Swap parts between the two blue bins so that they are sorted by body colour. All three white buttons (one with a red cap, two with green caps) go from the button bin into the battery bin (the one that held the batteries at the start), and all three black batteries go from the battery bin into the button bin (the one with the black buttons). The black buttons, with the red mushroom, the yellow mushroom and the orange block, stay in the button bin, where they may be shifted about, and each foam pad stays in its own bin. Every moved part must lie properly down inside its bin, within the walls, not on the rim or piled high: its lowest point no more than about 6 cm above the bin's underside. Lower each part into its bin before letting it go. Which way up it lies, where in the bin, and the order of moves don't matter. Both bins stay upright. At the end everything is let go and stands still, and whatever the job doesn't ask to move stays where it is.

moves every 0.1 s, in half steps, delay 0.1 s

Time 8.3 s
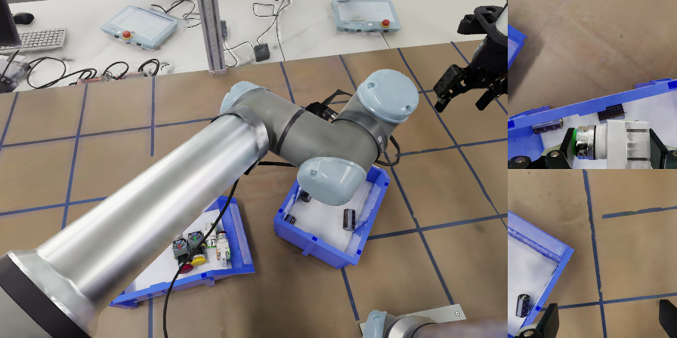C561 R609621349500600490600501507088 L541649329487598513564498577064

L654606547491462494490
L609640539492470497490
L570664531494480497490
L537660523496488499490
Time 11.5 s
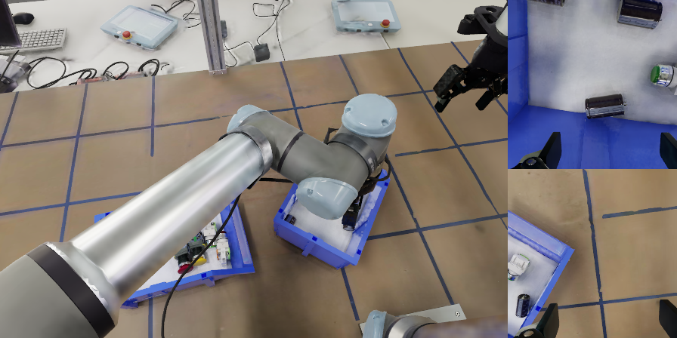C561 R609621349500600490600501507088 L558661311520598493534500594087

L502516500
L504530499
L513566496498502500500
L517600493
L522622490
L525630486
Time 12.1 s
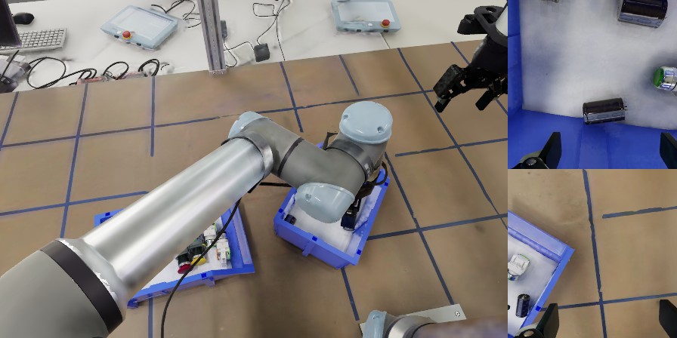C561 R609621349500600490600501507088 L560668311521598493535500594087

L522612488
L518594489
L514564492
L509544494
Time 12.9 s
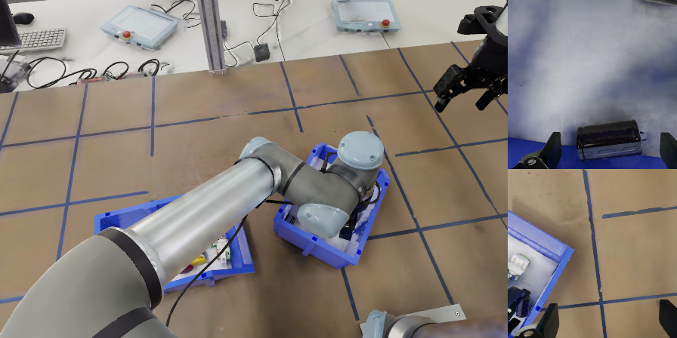C561 R609621349500600490600501507088 L563683310520598492535500594075

L502508498500502500460
L502506498500502500460
L498494500500500500460
L496482499500500500460
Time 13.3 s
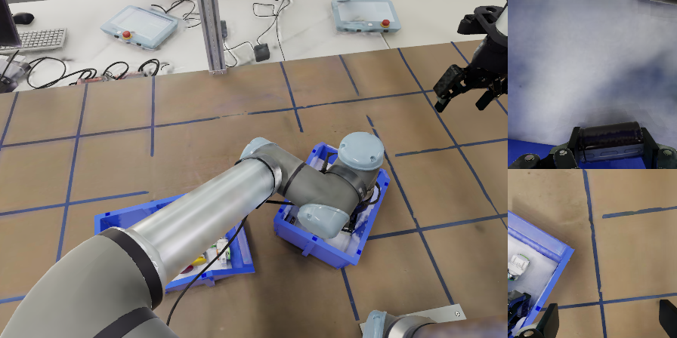C561 R609621349500600490600501507088 L563683310520598492536500593054

L489446502498500500460
L481408505
L476380510
L474362512
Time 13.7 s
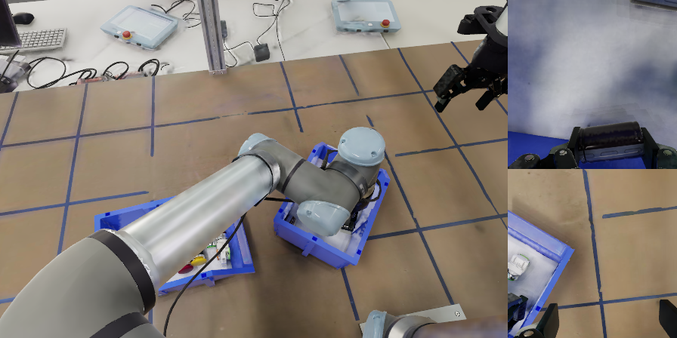C561 R609621349500600490600501507088 L561677310520598492536501593054

L476378510
L481398507
L487430506
L493458503
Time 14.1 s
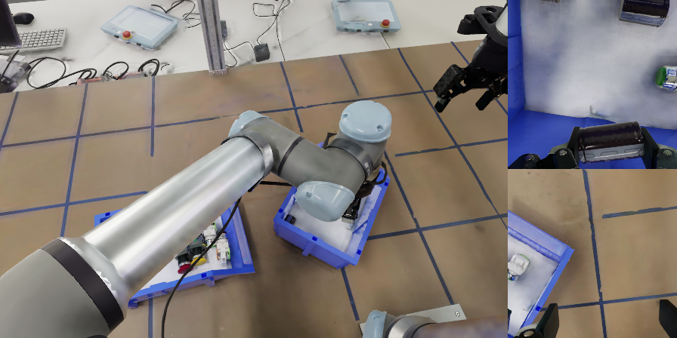C561 R609621349500600490600501507088 L558663311520598491536501593054

L498476502
L500488502
L500492502
L500496502
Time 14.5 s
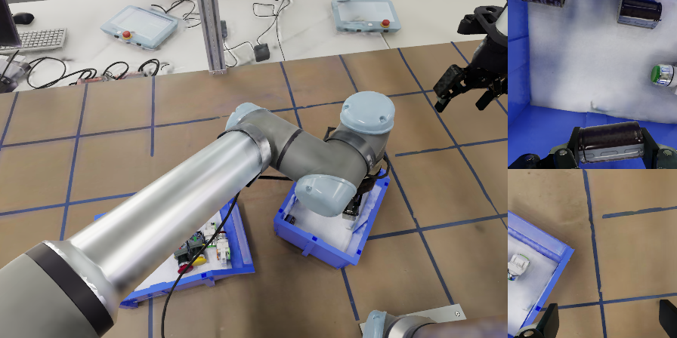C561 R609621349500600490600501507088 L558660312520598491536501593054

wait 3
L494486499502502502490
L490474496
L454458486504510503490
L421446474504518503490
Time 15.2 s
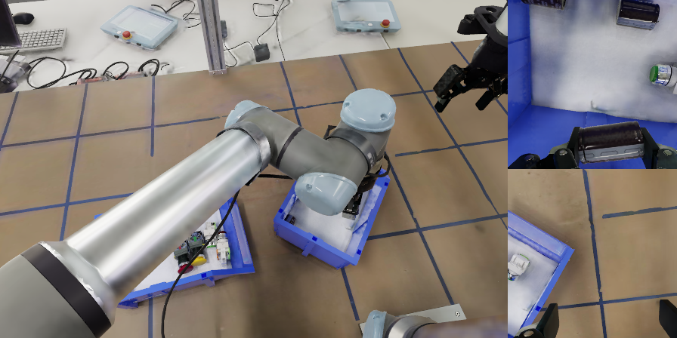C561 R609621349500600490600501507088 L557658312520598492536500593054

L373446459505530505490
L335452447507538507490
L308464438507544507490
L293476431509548508490
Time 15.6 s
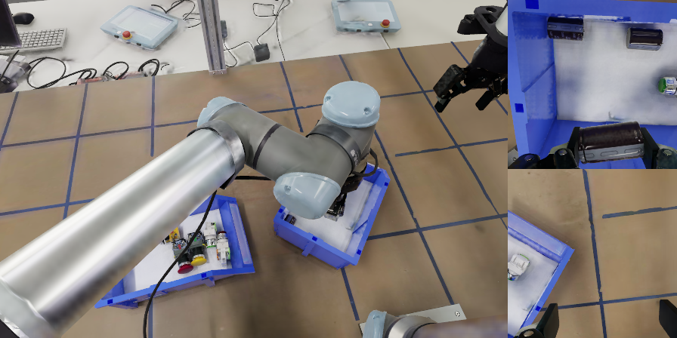C561 R609621349500600490600501507088 L541651307517598492548499588054

L285486428509550508490
L282492425508550510490
L281496427508550510490
L279500427508550510490
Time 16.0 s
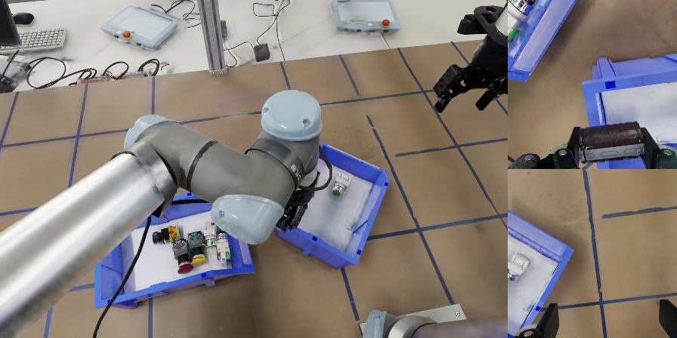C561 R609621349500600490600501507088 L516649299512599493565498576054

L279502427508550510490
L280502425508550510490
L280508425508550510490
L280512425506550509490
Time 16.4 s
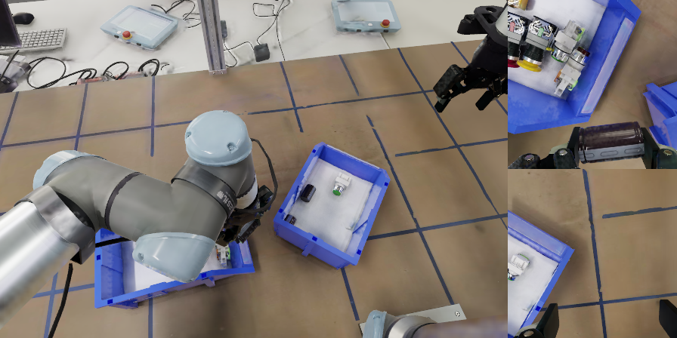C561 R609621349500600490600501507088 L489648290507600495580498560054

L282528425507550507490
L283540427507550507490
L297570430507548507490
L308594436507544507490
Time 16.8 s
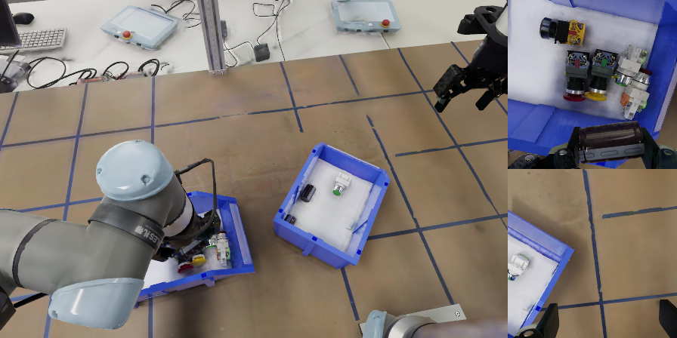C561 R609621349500600490600501507088 L462651282503600497591499542054

L349630447507536507490
L383656459505528505490
L426656471503518505490
L456648482502510502490
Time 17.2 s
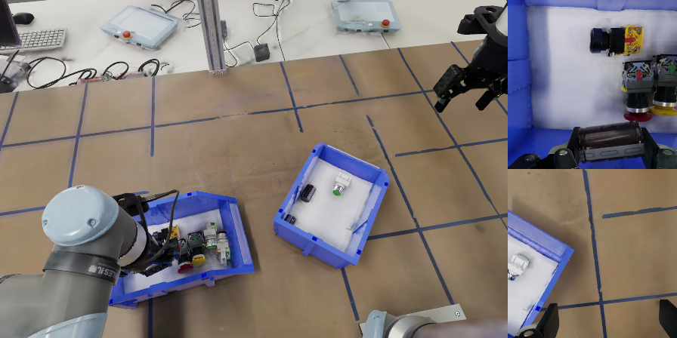C561 R609621349500600490600501507088 L445667276500600500596500529054

L476620488
L489596492
L495562493
L497538495
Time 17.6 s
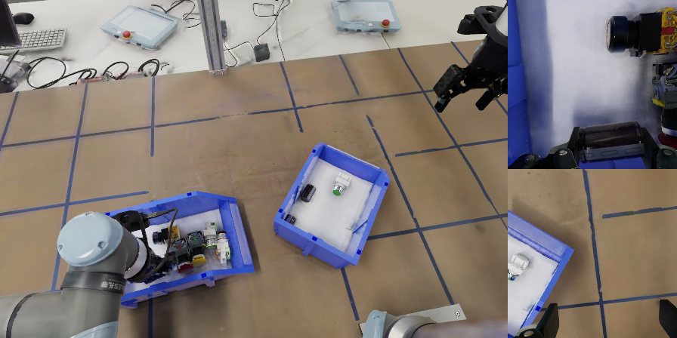C561 R609621349500600490600501507088 L442680275500600500596500527054

L499522496498500500514
L499514496498500500512
L498510498498500500512
L500506498498500500512
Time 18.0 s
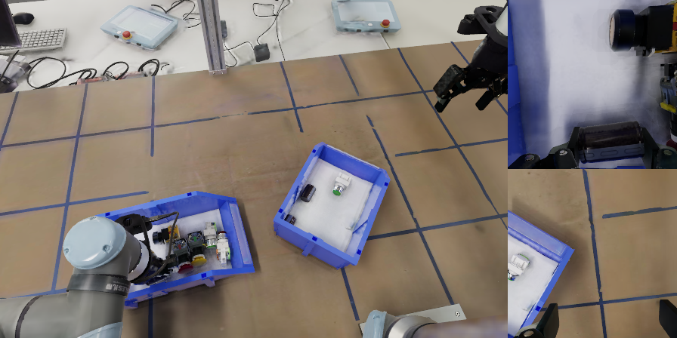C561 R609621349500600490600501507088 L442683275500600500596500527055

L500494498500500500511
L500482498
L502448498
L504416499
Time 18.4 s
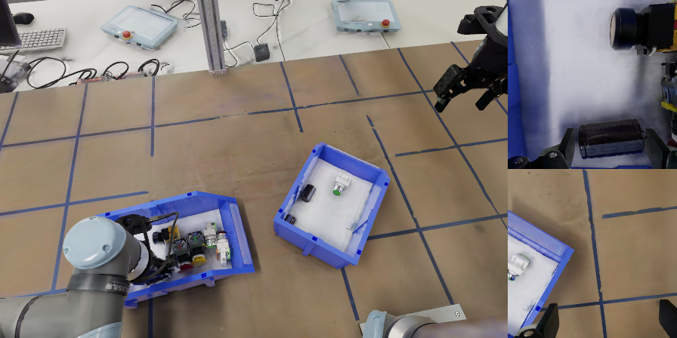C561 R609621349500600490600501507088 L442682275500600500596500527066

L524398504504504501500
L543388508506506501500
L584400517512510502492
L617414527517514505492
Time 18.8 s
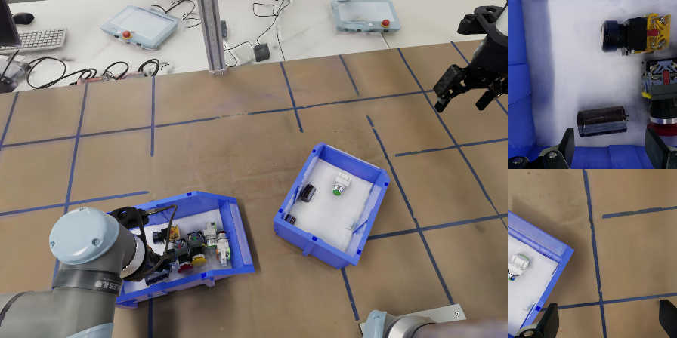C561 R609621349500600490600501507088 L445669276500600502597500525066

L648428534523516506486
L670438538527518507486
L670450538528518505488
L662458535526518504490
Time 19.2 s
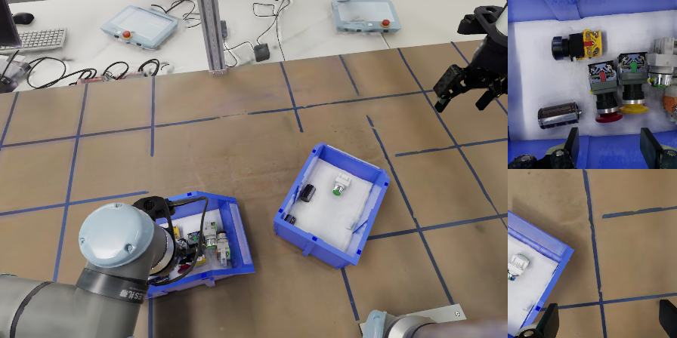C561 R609621349500600490600501507088 L462660280497599512598500519054

L631468527520514503494
L600478522516512503495
L565486513510508502500
L539494507506504501500
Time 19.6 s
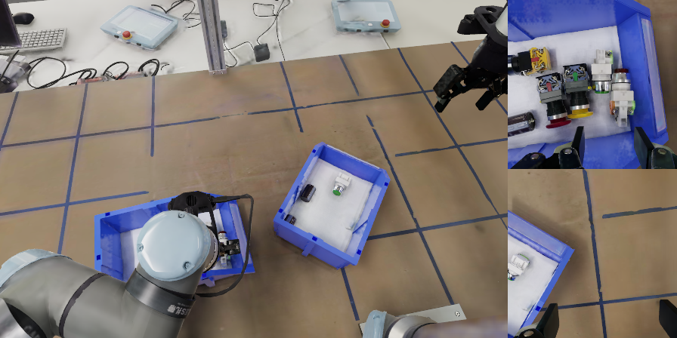C561 R609621349500600490600501507088 L477656283497598520599500513048

L522498504
L510500502
L506502501
hold
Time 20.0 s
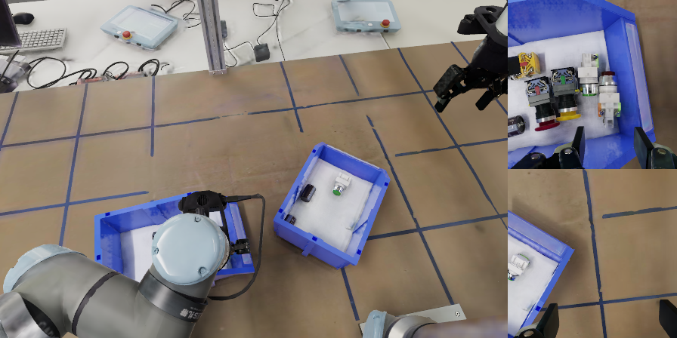C561 R609621349500600490600501507088 L480656284497598521599500512048

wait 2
L502518502
L501532506
L498568512
L497600518
L496618522
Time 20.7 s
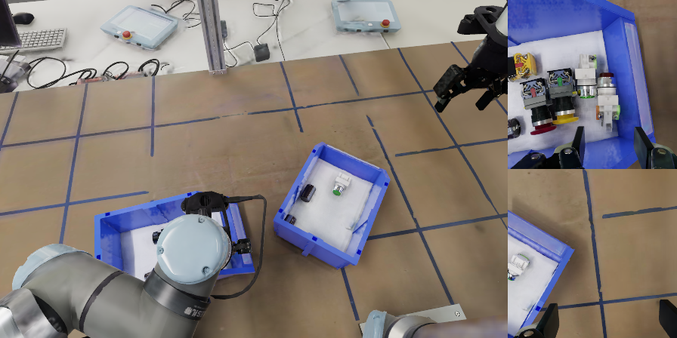C561 R609621349500600490600501507088 L480661285497598522599500512048

L494626523
L495608519
L495588515
L496560510
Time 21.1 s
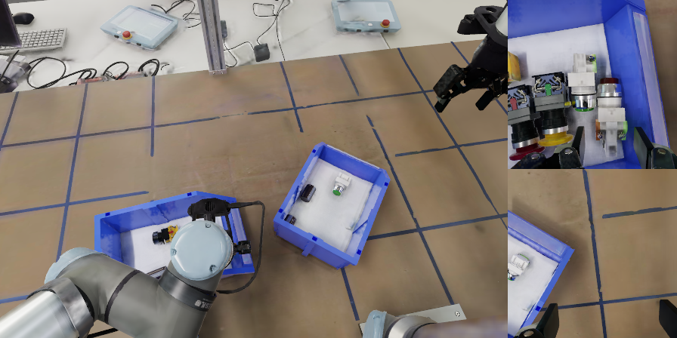C561 R609621349500600490600501507088 L480675288497598522599500512048

L497538506
L498522502498500500460
L498514500498500500460
L498508498498500500460
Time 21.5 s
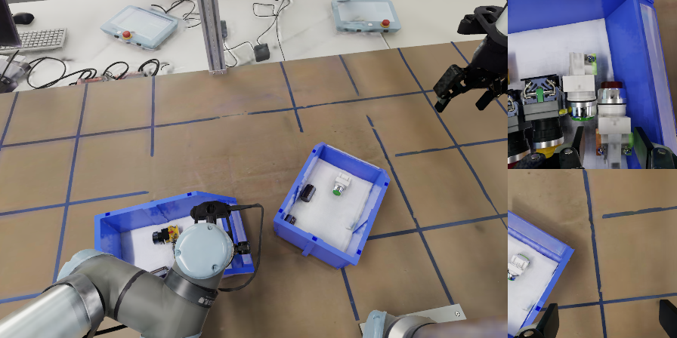C561 R609621349500600490600501507088 L480679289497598521599500512048

L498506498
L498504498500500500464
L498504498500500500464
L498490498500500500464
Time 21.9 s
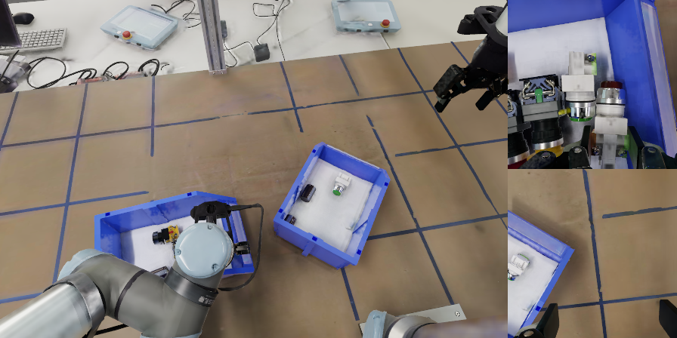C561 R609621349500600490600501507088 L480679289497598521599500512036

L499478496
L499440492
L500406490
L500378488
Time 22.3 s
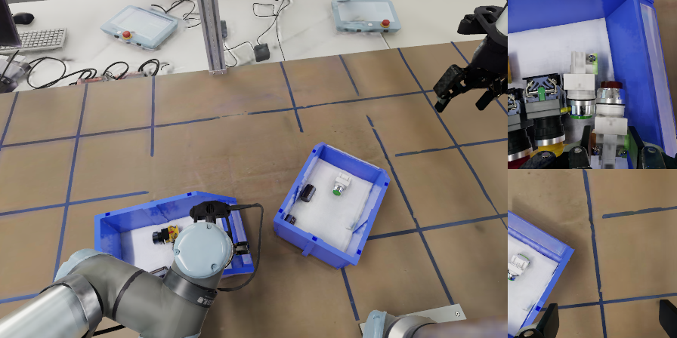C561 R609621349500600490600501507088 L480675288497598521599500512036

L501360484
L500376486
L500396488
L500430490
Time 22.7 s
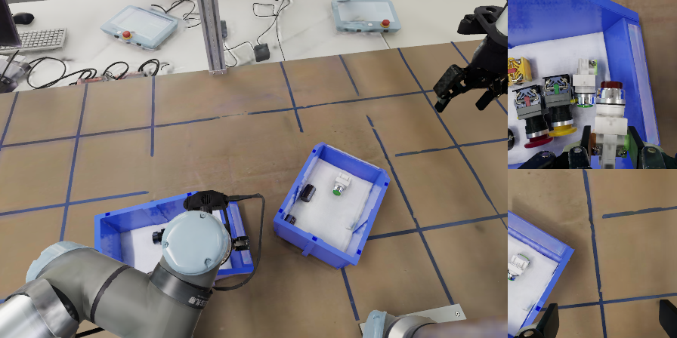C561 R609621349500600490600501507088 L480660287497598521599500512036

L501458494
L501478496
L500488498
L500494498
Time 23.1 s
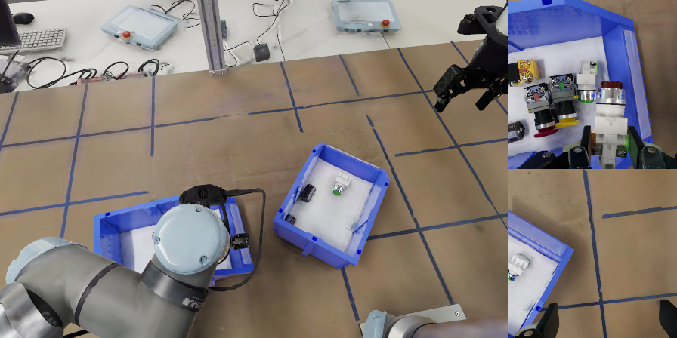C561 R609621349500600490600501507088 L480655286497598521599500512036

L500496498
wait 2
L508490503500498500490
L515482507500496500490
L548470518500484500490
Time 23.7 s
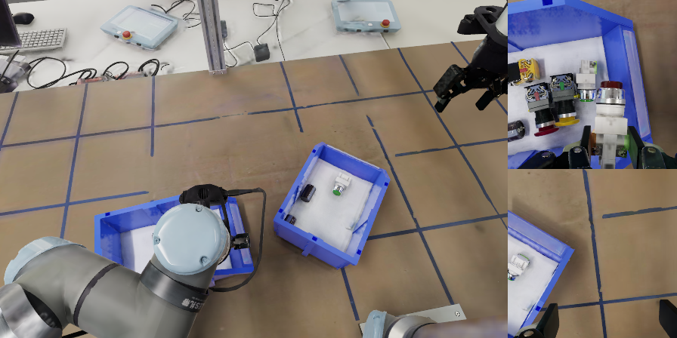C561 R609621349500600490600501507088 L480654286497598521599500513036

L578464530500474500490
L620462543498460500490
L653462555498450500490
L678464564500442502490
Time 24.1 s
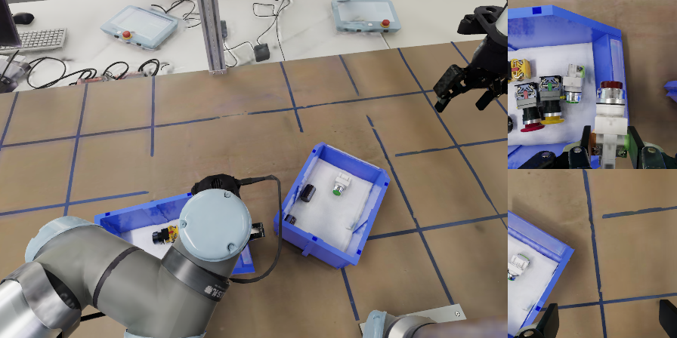C561 R609621349500600490600501507088 L491649290495598521597500524036

L693468568500438502490
L701472572500434502490
L705478572500434500490
L705488572500432500490
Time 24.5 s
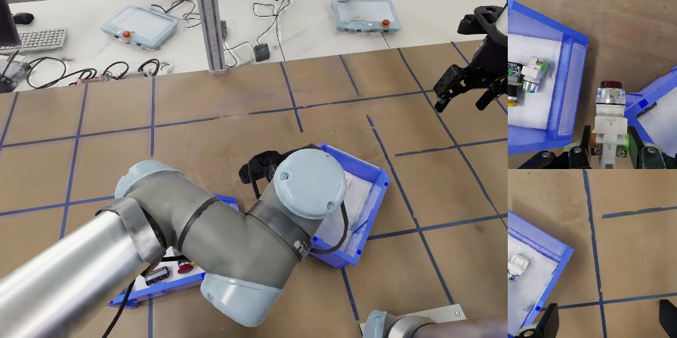C561 R609621349500600490600501507088 L514645299489598518587500549036

L705498572500432500490
L700522574500432500490
L698542573500434502490
L673582569500440502490
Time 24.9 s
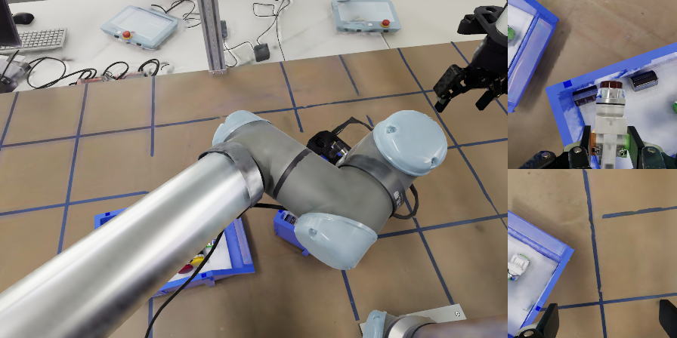C561 R609621349500600490600501507088 L538644308485598515570500572036

L651614563500446502490
L607646549500460500490
L570668539500470500490
L538664527500482500490
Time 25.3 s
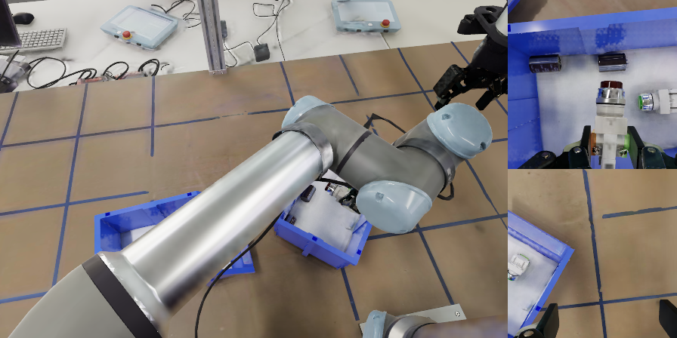C561 R609621349500600490600501507088 L555658315482598511553500585036

L517652517500490500490
L504620511
L497596506
L495564503
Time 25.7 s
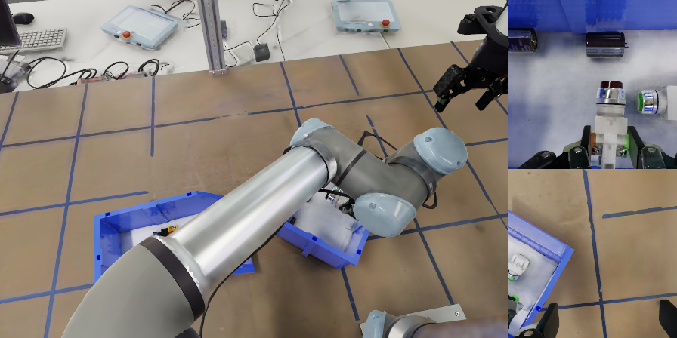C561 R609621349500600490600501507088 L558674317481598511550500587036

L495542503
L495528503498500500514
L496520501498500500512
L496514501498500500512
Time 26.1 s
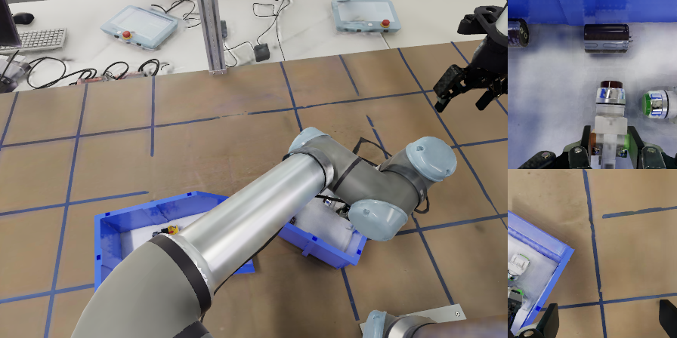C561 R609621349500600490600501507088 L558678318481598511550500587036

L496510501498500502512
L494496501500500502512
L493482503
L471452515501502504509
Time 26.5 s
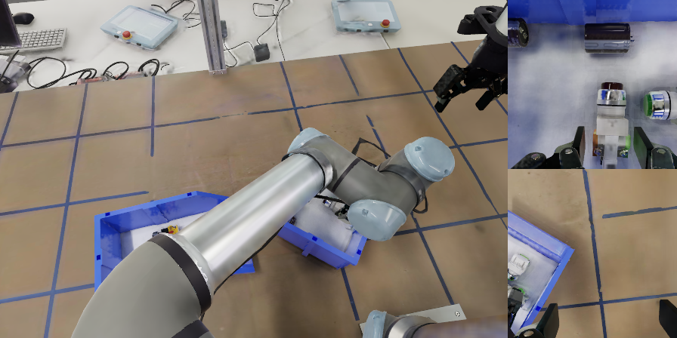C561 R609621349500600490600501507088 L557678318481598510550500587047

L448422528503504507509
L421404543505504507517
L401398554506506509517
L406416550506506509514
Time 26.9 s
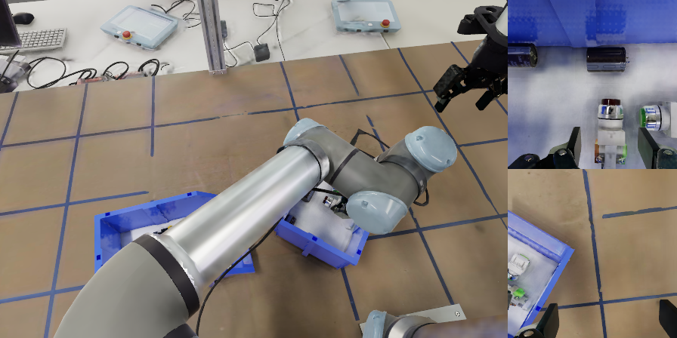C561 R609621349500600490600501507088 L551669321479597512551500586056

L417436542505506509513
L442460528503504507505
L462478518
L478490510
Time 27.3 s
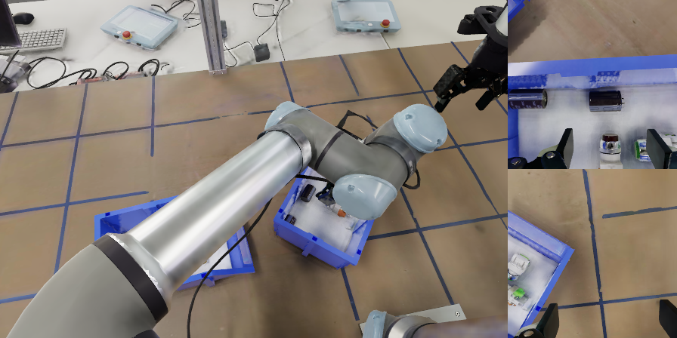C561 R609621349500600490600501507088 L542661326476596515553500585069

L487496506
L493498503
L495500503
hold
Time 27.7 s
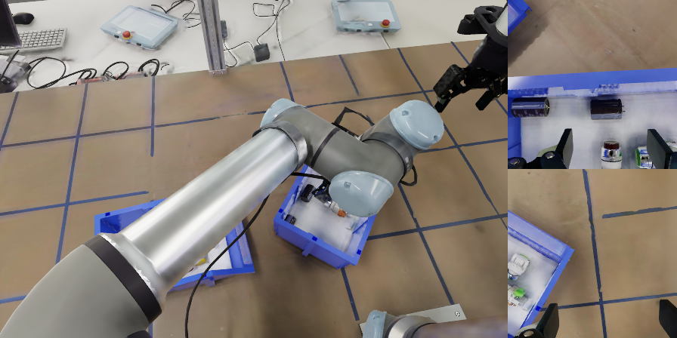C561 R609621349500600490600501507088 L541661326475596515553501585069

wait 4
L500516500
L495532503500498498500
L490568508498494498500
L484602511498492498500
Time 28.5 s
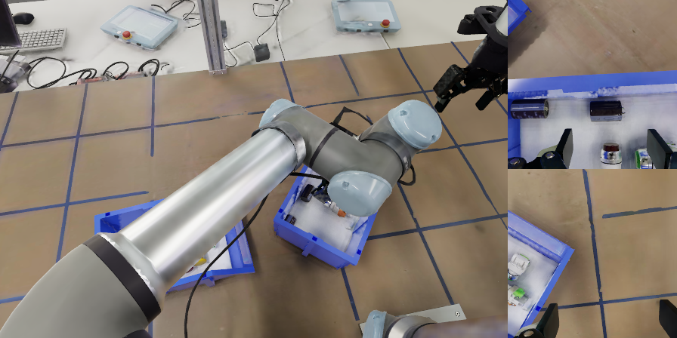C561 R609621349500600490600501507088 L540662327476596515553500585069

L480620513498492498500
L477628514498492498500
L480610513
L482592509
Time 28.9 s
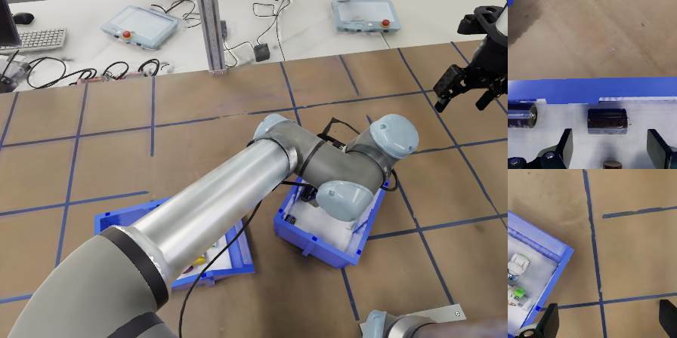C561 R609621349500600490600501507088 L538676329476596514550500587069

L487564506
L491542503
L494526501500500502460
L496518499500500502460
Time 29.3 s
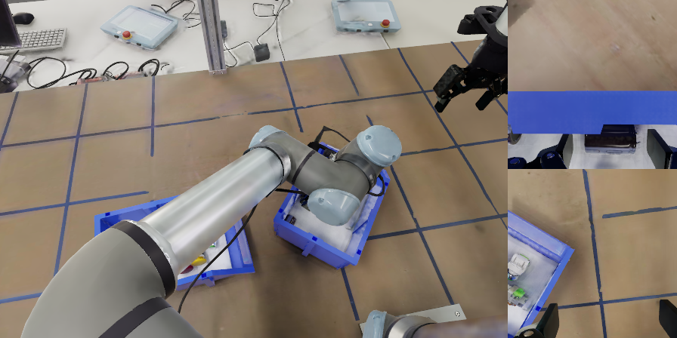C561 R609621349500600490600501507088 L536682329477596513549500587069

L498512500500500502460
L498508500
L500504500500500500460
L500502500500500500460
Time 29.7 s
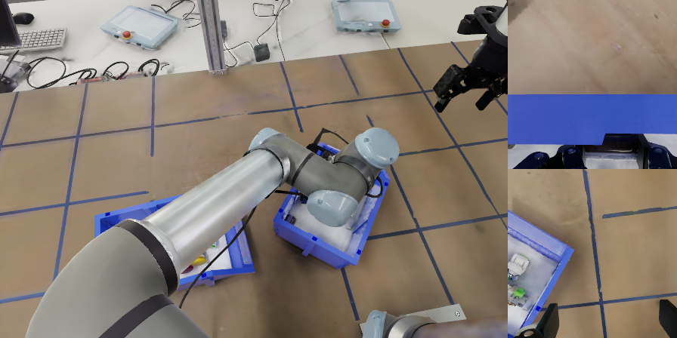C561 R609621349500600490600501507088 L536684329476596513549500587044

L502488498500500500460
L502474498498500500460
L507438495
L511400494
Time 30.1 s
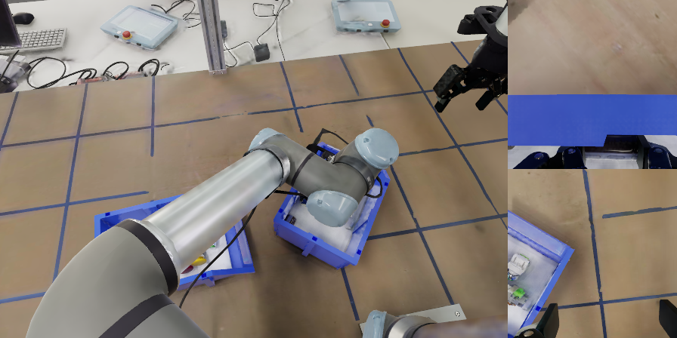C561 R609621349500600490600501507088 L536683329476596513549501587044

L513370494
L516352493
L516368493
L514388492
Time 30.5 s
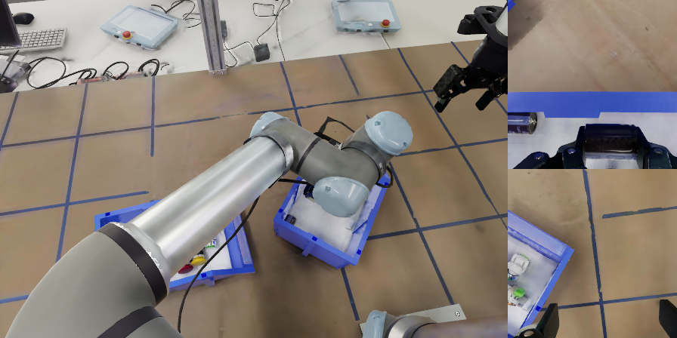C561 R609621349500600490600501507088 L537669329476596512549501587044

L509422494
L507450495
L505470497
L505480497
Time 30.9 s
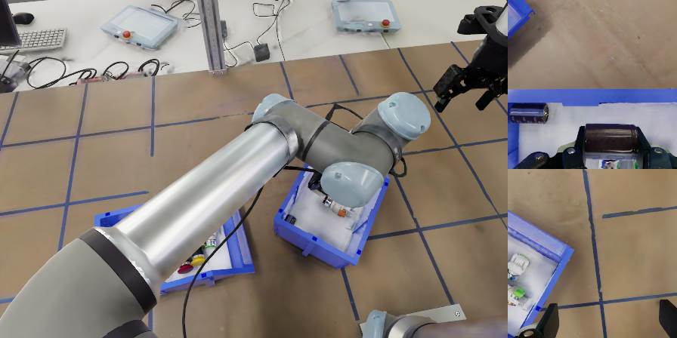C561 R609621349500600490600501507088 L538661328476596512549501587044

L505486497
L505490497
L502492498
L502494498
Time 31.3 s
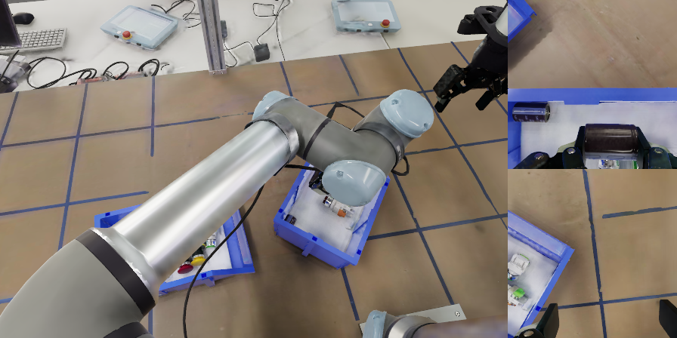C561 R609621349500600490600501507088 L538660328476596512549501587044

L502496498
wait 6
L496486499
L494472499
L464452486498508498490
L435436474496514497490
